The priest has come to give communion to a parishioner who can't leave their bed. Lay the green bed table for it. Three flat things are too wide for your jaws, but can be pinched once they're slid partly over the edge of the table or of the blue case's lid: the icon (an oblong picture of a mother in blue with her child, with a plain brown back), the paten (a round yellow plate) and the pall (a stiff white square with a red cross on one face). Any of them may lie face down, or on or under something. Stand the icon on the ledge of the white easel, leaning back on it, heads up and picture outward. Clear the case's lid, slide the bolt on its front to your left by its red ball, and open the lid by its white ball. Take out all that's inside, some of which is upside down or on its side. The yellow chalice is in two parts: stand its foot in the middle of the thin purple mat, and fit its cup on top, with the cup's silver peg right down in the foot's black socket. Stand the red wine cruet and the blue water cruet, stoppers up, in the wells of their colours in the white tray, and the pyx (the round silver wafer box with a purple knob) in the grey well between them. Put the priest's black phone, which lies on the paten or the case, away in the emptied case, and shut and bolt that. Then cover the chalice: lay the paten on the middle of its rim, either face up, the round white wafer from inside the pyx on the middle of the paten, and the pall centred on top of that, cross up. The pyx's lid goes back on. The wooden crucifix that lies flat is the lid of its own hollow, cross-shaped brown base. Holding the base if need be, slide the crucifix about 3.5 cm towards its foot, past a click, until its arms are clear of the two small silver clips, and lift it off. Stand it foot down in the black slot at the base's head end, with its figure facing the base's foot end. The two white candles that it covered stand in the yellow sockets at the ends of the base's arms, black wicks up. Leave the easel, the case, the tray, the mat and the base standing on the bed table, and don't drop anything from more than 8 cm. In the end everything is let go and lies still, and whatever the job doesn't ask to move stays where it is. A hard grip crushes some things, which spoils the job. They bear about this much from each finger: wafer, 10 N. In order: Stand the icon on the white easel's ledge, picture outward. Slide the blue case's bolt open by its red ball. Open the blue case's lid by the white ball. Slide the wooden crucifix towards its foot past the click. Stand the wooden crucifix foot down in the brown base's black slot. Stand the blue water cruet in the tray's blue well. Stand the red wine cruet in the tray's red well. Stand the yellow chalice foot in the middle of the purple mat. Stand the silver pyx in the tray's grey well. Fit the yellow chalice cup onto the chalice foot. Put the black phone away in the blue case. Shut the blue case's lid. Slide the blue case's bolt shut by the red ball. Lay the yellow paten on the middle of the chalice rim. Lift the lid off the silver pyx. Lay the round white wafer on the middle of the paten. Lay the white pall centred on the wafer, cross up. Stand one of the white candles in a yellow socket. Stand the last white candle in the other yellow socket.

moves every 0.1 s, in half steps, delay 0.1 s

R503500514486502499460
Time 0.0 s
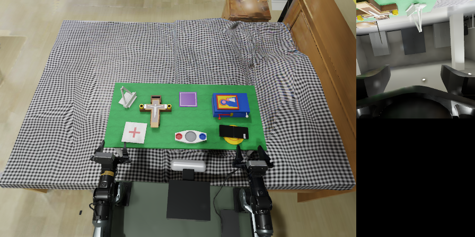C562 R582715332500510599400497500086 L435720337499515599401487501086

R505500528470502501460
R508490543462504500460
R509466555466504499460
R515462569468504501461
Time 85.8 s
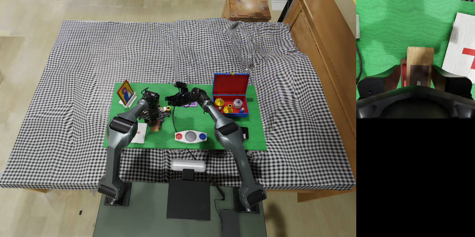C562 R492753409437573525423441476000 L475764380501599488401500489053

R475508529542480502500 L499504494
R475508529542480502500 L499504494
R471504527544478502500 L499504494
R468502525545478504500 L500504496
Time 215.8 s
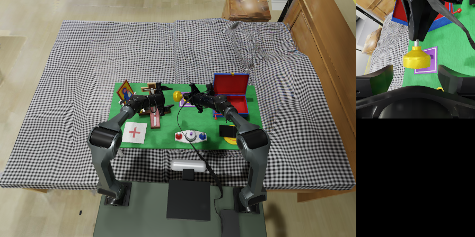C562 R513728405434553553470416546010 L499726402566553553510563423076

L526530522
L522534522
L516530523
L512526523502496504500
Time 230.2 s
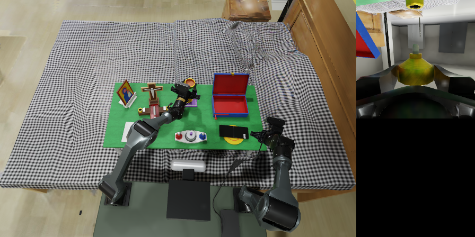C562 R608727348516585549406499533025 L523735432535512593407499536060

L500546500492500501500
L500546500494500501500
L500538500
L500532500496500500500
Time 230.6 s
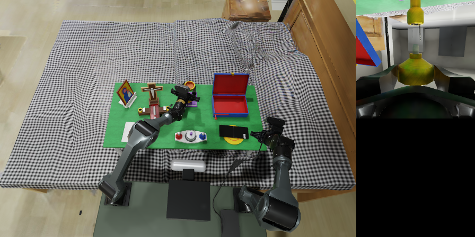C562 R608727348516585549406499533025 L523741431535515592407500536060

L500526502
L500526502496498500500
L498522502
L498514502
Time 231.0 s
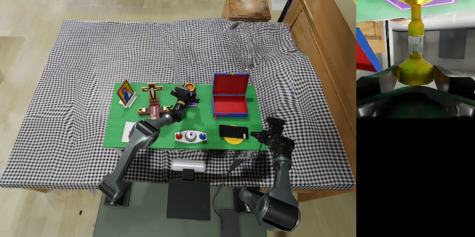C562 R608727348516585549406499533025 L523744431535517592407500536060

L498508502
L498506502
L498506502
L498510502
L498514502
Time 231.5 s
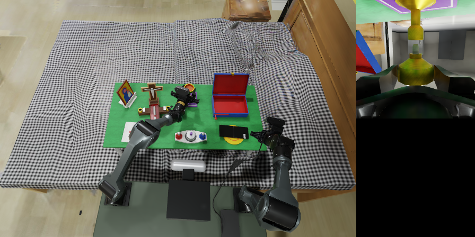C562 R608727348516585549406499533025 L523746431535518592406500535060

L500514502
L500508502
hold
hold
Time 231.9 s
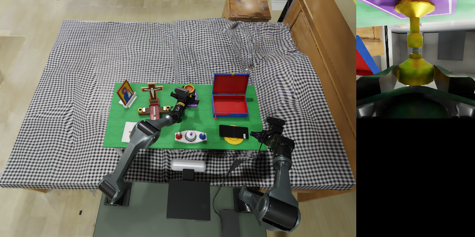C562 R608727348516585549406499533025 L523748431534519592406500535060

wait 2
L502504500
L502510500
L502510500
L500516500
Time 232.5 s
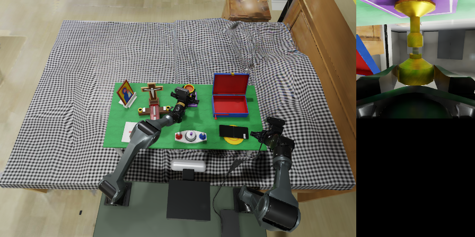C562 R608727348516585549406499533025 L523748432534517592406500535060

L500522498
L500520498
L502518498
L500514498
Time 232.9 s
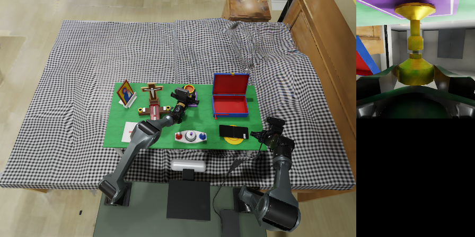C562 R608727348516585549406499533025 L523749432534517592406500535060

L500508498
L500506498
L502506498
L502504498
L500504498
L500506498
L500504500
L500506498
L500504498
L500504498
L500504500
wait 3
L500502500500500500514
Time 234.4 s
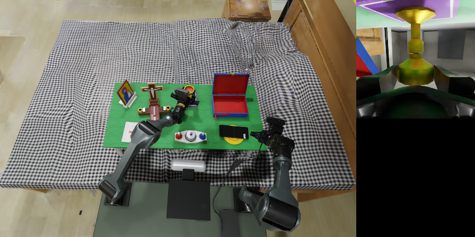C562 R608727348516585549406499533025 L523750431534517592406500535060

L500502500500500500511
L500502500500500500507
hold
hold
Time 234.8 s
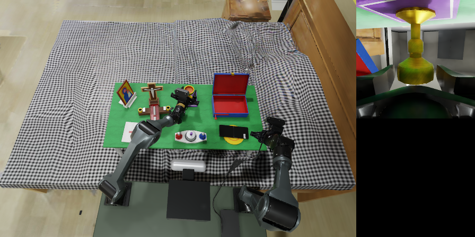C562 R608727348516585549406499533025 L523750431535517592406500535071

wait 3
L495496488
L492490479
L490484477
L494470478
L498464482
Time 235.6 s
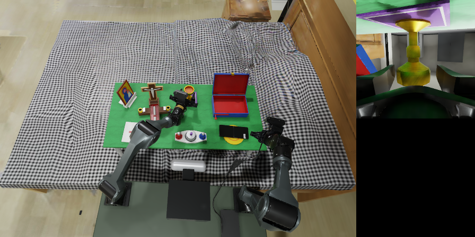C562 R608727348516585549406499533025 L521752429534520592406500535071

L500466482
L500470482
L500474482
L500476484
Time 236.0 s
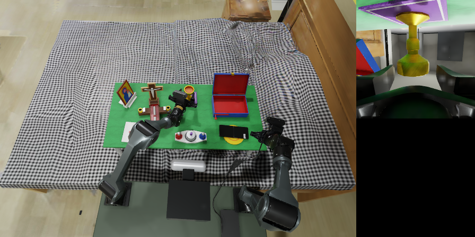C562 R608727348516585549406499533025 L520749426534519592406500535071

L503478490
L503480494
L506484495
L504484496
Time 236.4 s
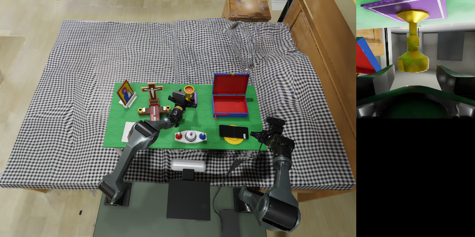C562 R608727348516585549406499533025 L519748425534519592406500535071

L504484496
L504486496
L506488497
L504492498
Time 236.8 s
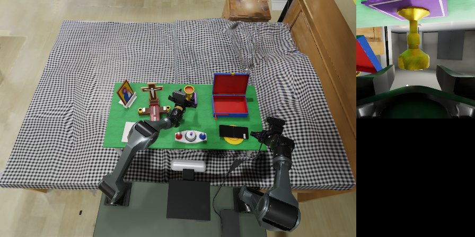C562 R608727348516585549406499533025 L520747425534518592406500535071

L502496498
hold
hold
hold
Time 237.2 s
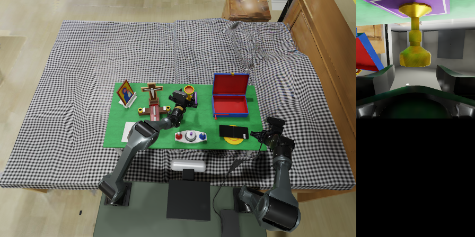C562 R608727348516585549406499533025 L520746425534517592406500535071

hold
R491514511496484496540 L494478497
R480528520491470493540 L489452495498502498500
R476530524489462491540 L479432488496504498500
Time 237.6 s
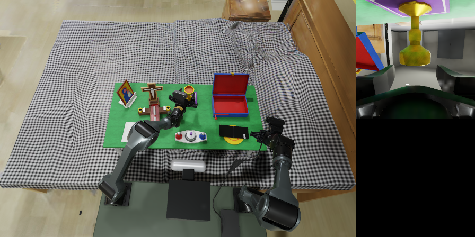C562 R608728348515586548405500530050 L520744424535517592406500535071

R476526526491462493527 L468426485492504499500
R480520524491466493514 L462434484490504499500
R482516524493468493500 L454444480488502501500
R484516522493470495500 L447452475488502501500
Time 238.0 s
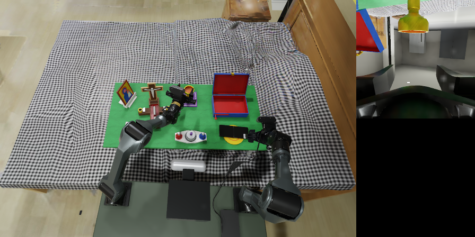C562 R604733351509589544401506509085 L517730421537517591407503537071

R482516520493470495500 L443456471486502503500
R487510513498478496500 L460478482488500503500
R487508513496478496500 L456484480488500503500
R485510514496476496500 L447486473486500503500
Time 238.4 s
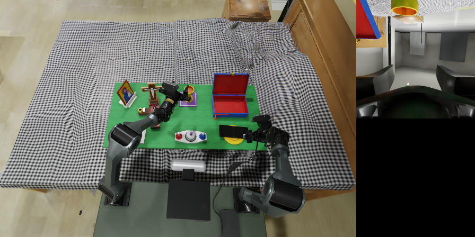C562 R602736353506591542401509493086 L509719417538520590408504538071

R483512516494472497500 L438480466484500504500
R485510510494478499500 L452490479486498503500
R483508508494478499500 L450496479486498503500
R481510508492476499500 L443500473484498506500
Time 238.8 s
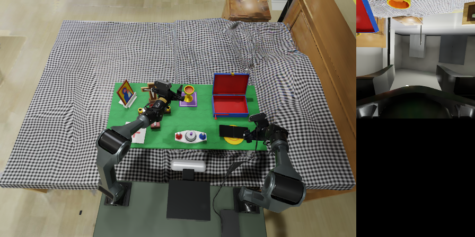C562 R601738356503592540403512480086 L501711411538523590408505538071

R478514506490472497500 L434500464482496506500
R482510502492478499500 L450506479486496503500
R482510502492478499500 L449510477486496503500
R480512502490476499500 L441514474484494504500
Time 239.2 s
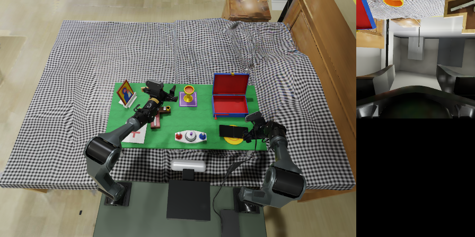C562 R600740358501593537407514467086 L493706406537526589407506536071

R478514504490472499500 L430512465480494506500
R482510500492478501500 L448518479482496504500
R482508500490478499500 L447522477482494506500
R480510500490476499500 L441526474482492504500
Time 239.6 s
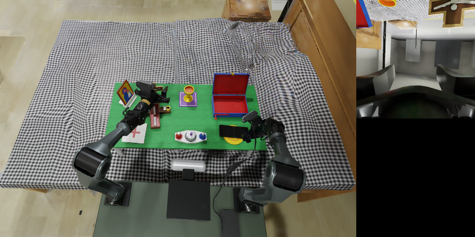C562 R598743360499594533412515454086 L483701400534528590406506534071

R478512500488470497500 L430526467480490506500
R481508496490476499500 L448530479482492504500
R483508496490476499500 L448534479482492504500
R481510496488474497500 L439536476480490504500
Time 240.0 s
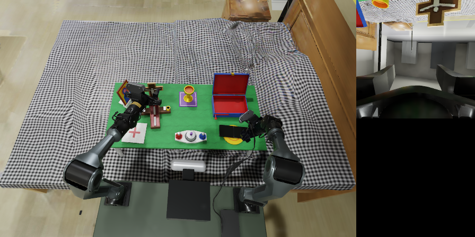C562 R596745362497596529420515442086 L473697394530531590405506530071

R480512498488470497500 L428538467478488504500
R483508492490478497500 L448540481480490504500
R483506492488478497500 L450544479478490504500
R483508494488476497500 L441546476477488506500
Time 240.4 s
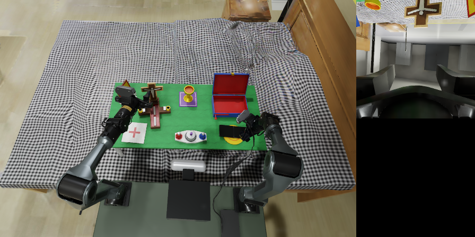C562 R595747364496597525428514432086 L463695388525533591403507524071

R480510496486470497500 L430548467475486507500
R483506490488476499500 L448548481476488504500
R483506490488476497500 L448552481476486502500
R483506490488474497500 L440556478474482501500
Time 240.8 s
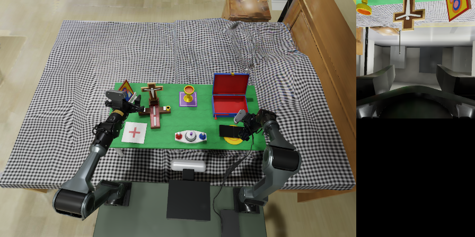C562 R593750365495598520438513423086 L454694381519536591402504519071

R481510494485470495500 L427558469472480501500
R485504489488476497500 L448558483474484501500
R483504488488476497500 L448562483472484501500
R483506488486474497500 L442566478470482501500
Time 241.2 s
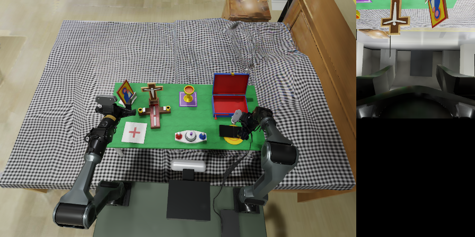C562 R592752367496599516449511415086 L444695375510540591400504509071

R481508492483468496500 L427570471468478499500
R485504487486476497500 L448566483472484499500
R485504487486476497500 L450570483468482497500
R483506488485474495500 L446576477463480496500
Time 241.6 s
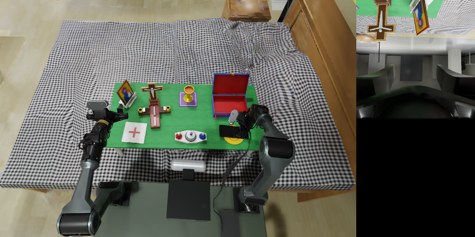C562 R590755370497599512461509408086 L434697369500545589400503499071

R481508490483470496500 L435584472461476496500
R477512494483466494500 L433594470455476494500
R474516497481462494500 L435602470451476493500
R477512494483466494500 L447596475455480490500
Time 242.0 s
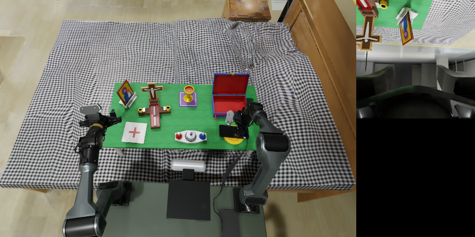C562 R587759373499600507477506403086 L424702363489554583401501486071

R486500485486478497500 L456600480453482491500
R496488478490490499500 L464604483451484489500
R499482474492496499500 L468608485450486487500
R499480474492498501500 L477592490459490488500
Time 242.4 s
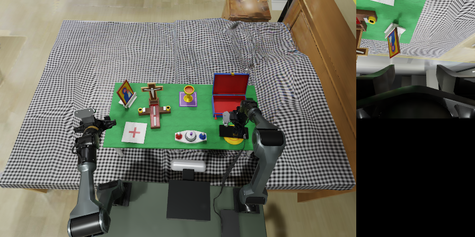C562 R585763375500600503487503401086 L417708359482564574403500477071

R499480474492498501500 L485586495461492488500
R499480474492498501500 L490584497463494488500
R500482478494498501500 L492584497460494486500
R498486484 L494580497463496488500
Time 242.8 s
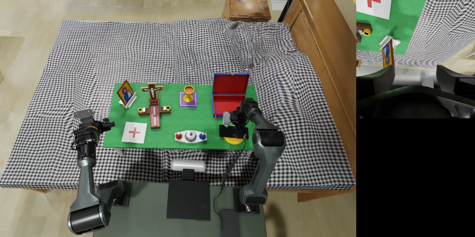C562 R585761373500600501488501401086 L415715358481572567404499473071

R499494490 L493574495465496487500
R499500492 L495572494467496487500
R501504494 L495572492467496487500
R502504496 L495572492467496487500
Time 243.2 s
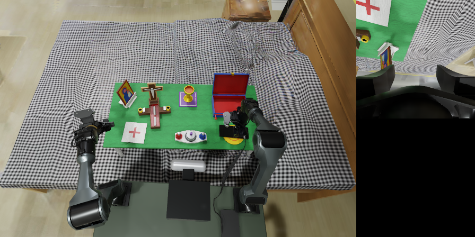C562 R585760372500600500489500401086 L414718357481576562404499472071

L497568492469496489500
L499562494471496489500
L501556494473498491500
L501556492475498490500
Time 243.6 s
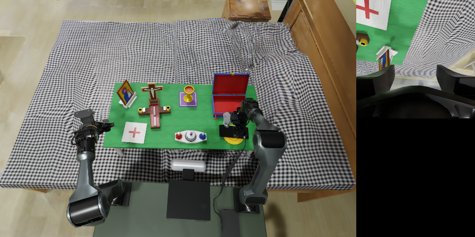C562 R585760371500600500489500401086 L413720357481578560404499471071

L501554492475498488500
L501554492475498488500
L503548494479498490500
L504536498485498493500
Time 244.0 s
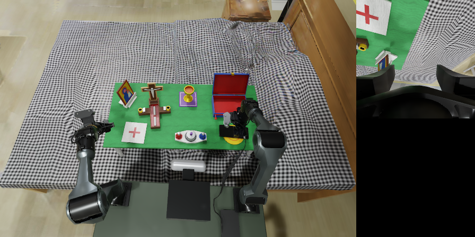C562 R585760371500600500489500401086 L413723357482582555404499471071

L502522500491500495500
L502512498
L502504498
hold
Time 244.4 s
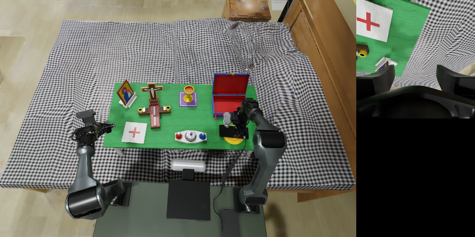C562 R585760371500600500489500401086 L413726356484585551404500470071

hold
hold
R498516502
R498530502
R498536502
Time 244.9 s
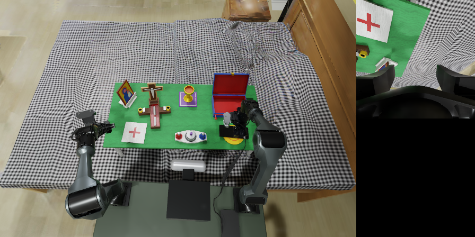C562 R585761371500600500489500401086 L413727356484585551404500471071

R498536500
R498530502
R498526500
R498518502
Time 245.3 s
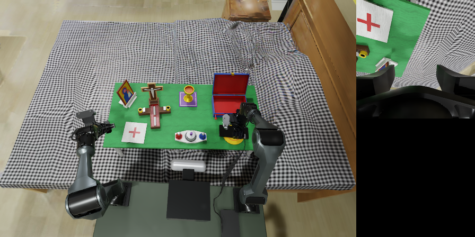C562 R585766371500600500489500401086 L413726356484585551404500471071

R498518500
R498518502
R498522500
R496520500
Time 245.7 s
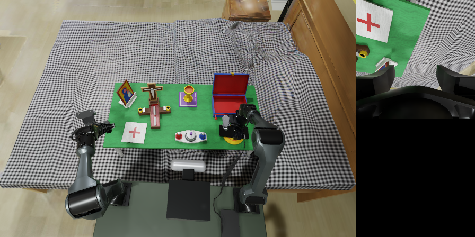C562 R585768371500600500489500401086 L413726356484585551404500471071

R496516500
R496510502
R496506502
R496504500
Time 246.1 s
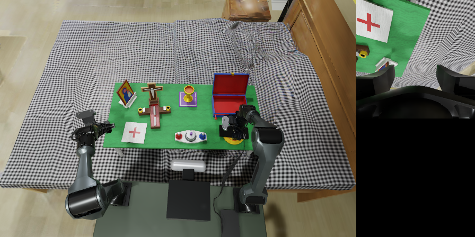C562 R585770371500600500489500401086 L413726356484585551404500471071

R496504502
R496504500
R496504500
hold
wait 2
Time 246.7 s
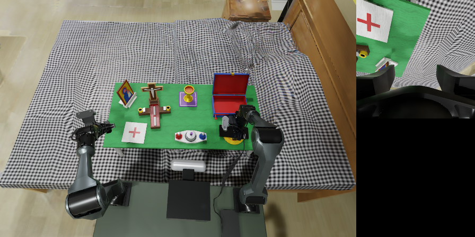C562 R585770371500600500489500401086 L413726356484585551404500471071

R498500500500502500460
R500500500500502500460
R500500500500502500460
R500500500500502500460
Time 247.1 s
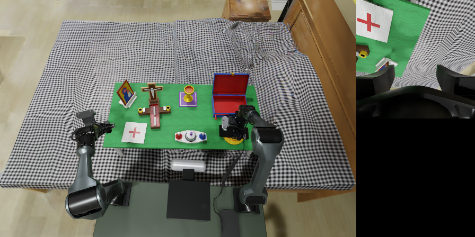C562 R585770371500600500489500401073 L413726356484585551404500471071

R500500500500502500460
hold
hold
hold
hold
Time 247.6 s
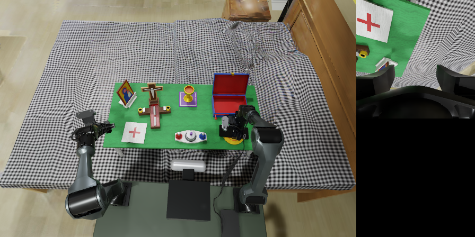C562 R585770371500600500488500401073 L413726356484585551404500471071

R500478500
R500458500
R499426508502498500490
R500396520506496499490
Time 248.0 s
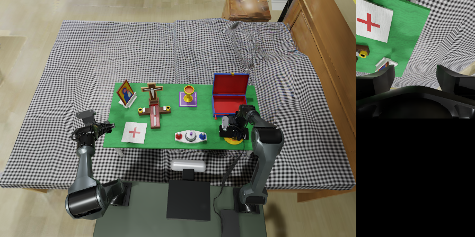C562 R585769370500600499488499401073 L413726356484585551404500471071

R500378542512496499490
R499374554514494499490
R499386572518492498490
R498396585520492498490
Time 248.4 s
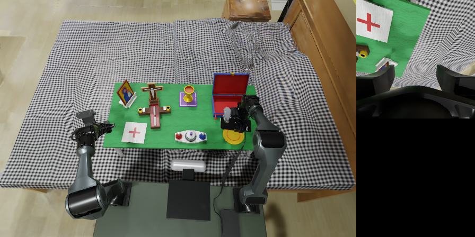C562 R584753377500600503488503401073 L413726356484585551404500471071

R501418590520490498490
R501440590518490498490
R500456580516490496490
R500466582518492496490
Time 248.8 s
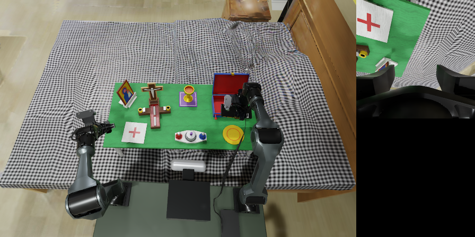C562 R584743391500599512491512401073 L413726356484585551404500471071

R500470584520492498490
R500470582522492498490
R502466560520492498490
R503468552520494496490
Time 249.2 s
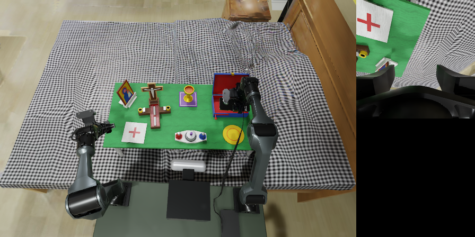C562 R583745402500599516494516401073 L413726356484585551404500471071

R503468552520494496490
R501468554522494498490
R501466552522494498490
R503462548522494498490
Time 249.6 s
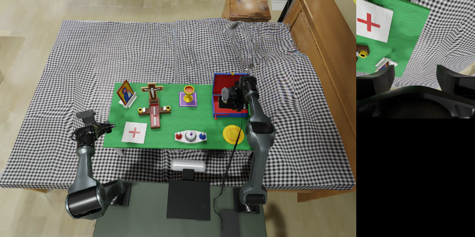C562 R583748407500598518495518402073 L413726356484585551404500471071

R503458546522494498490
R502456544522494498490
R502454544522496498490
R502454544522496498490
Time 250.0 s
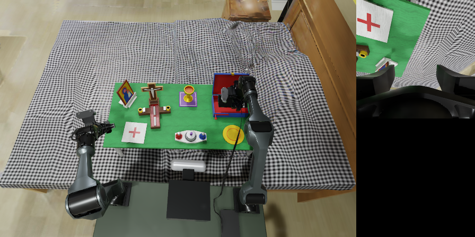C562 R583750410500598520497520402073 L413726356484585551404500471071

R502450542522496498490
R502448536522496498490
R503446530520496498490
R503444528520496498490
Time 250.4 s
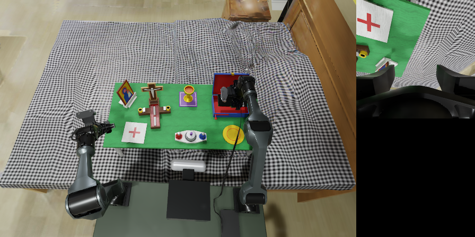C562 R583751412500598521497521402073 L413726356484585551404500471071

R503444526518496498490
R503444526518496498490
R502450524516498498490
R502460518514500499490
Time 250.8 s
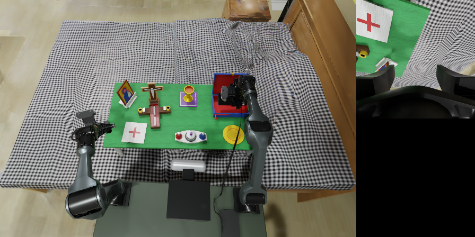C562 R583748414500597525499525403073 L413726356484585551404500471071

R501476510508500499490
R502492504
hold
hold
